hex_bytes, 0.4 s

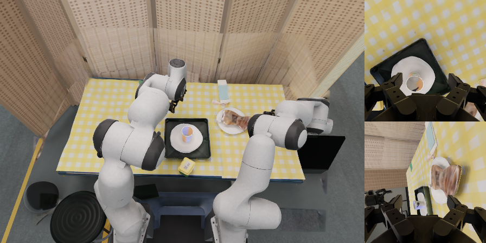R 513 1106 687, -85 38 37, 34 93 -16, 85. L -1 1030 713, 0 100 0, 50 -1 86, 85. Camera 1255, 2 86 51, 100 -3 0

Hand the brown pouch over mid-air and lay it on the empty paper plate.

done
